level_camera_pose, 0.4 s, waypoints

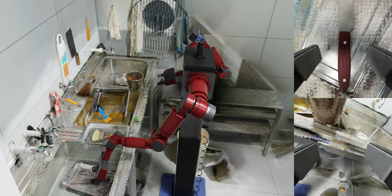R 105 1165 1985, -91 39 13, 0 -30 95, 78. L -304 1327 1070, -37 92 -10, -9 7 99, 78. Camera 1364, 0 56 83, 100 0 0
R526791746409539513500470595078 L424832517463592490491507599078

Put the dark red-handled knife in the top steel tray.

L424832517464593490491507599045
